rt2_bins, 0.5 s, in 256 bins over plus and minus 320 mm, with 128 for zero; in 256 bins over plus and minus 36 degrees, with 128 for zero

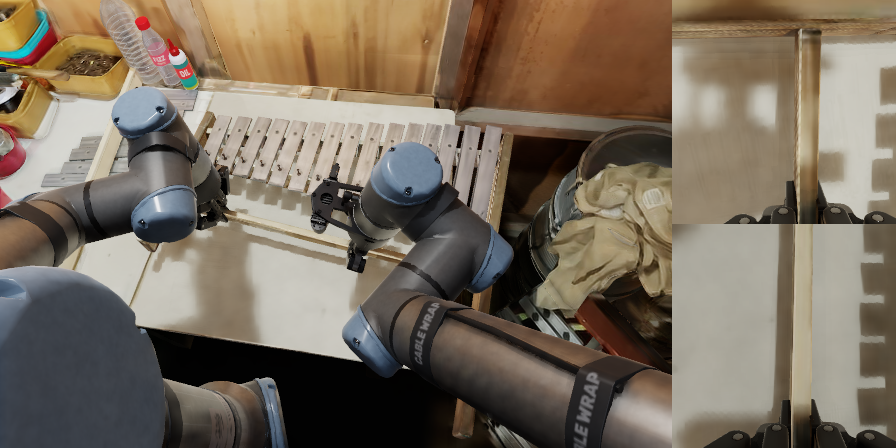R 383 72 63, 8 25 -97, 99 -11 6, 13. L 419 336 64, 6 -1 -100, 99 -12 6, 13. Camera 81 7 771, 43 13 -89, 16 -98 -7

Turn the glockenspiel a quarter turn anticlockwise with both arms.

0 132 126 128 129 129 156 254 117 125 128 129 127 156 254
